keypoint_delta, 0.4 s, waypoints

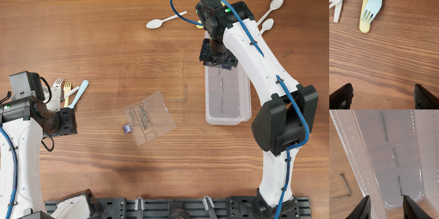R 155 750 376, 13 99 7, 96 -10 -26, 32. L -288 755 191, -3 99 15, 99 0 17, 60. Camera 901, -1 95 30, 100 1 0

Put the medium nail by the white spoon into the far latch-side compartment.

R646489551517494536513496504 L500500500504500500495500499
